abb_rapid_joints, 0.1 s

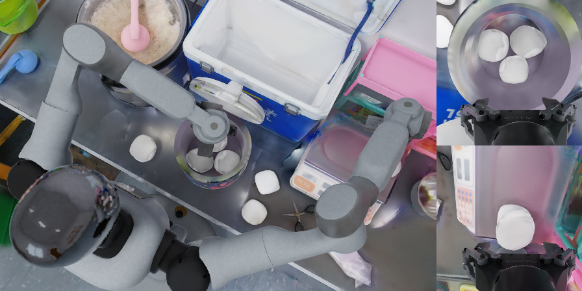R joints -131 -50 60 49 20 10 -70, 585 -601 222, 4 -32 -95, 99 11 0, 100. L joints 137 81 -100 -103 -7 22 76, 404 -53 204, 26 8 -96, -30 95 0, 101. Camera 76 -245 1397, 23 12 -97, 48 -88 0
T_ROB_R: MoveAbsJ [-131.5,-50.0,60.4,48.8,20.4,9.5,-69.7], vmax, fine, tool0;
T_ROB_R: g_MoveTo 99.6;
T_ROB_L: MoveAbsJ [137.1,81.5,-100.0,-103.1,-7.1,22.0,75.7], vmax, fine, tool0;
T_ROB_L: g_MoveTo 100.9;

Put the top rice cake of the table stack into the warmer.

T_ROB_R: g_MoveTo 100.3;
T_ROB_L: MoveAbsJ [137.0,81.3,-99.9,-103.3,-7.0,21.8,75.7], vmax, fine, tool0;
T_ROB_L: g_MoveTo 101.8;
